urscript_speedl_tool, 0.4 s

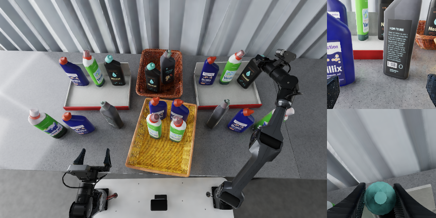R 477 696 613, -18 32 93, 90 43 3, 30. L -292 812 183, 2 11 99, 100 -2 -2, 100. Camera 926, 1 90 44, 100 -1 0

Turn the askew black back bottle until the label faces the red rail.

speedl(in_tool([-0.034, 0.011, 0.013, 0.01, -0.08, 0.01]), a=5) # right
rq_move(113) # right
speedl(in_tool([0.000, 0.000, 0.000, 0.00, 0.00, 0.00]), a=5) # left
rq_move(0) # left
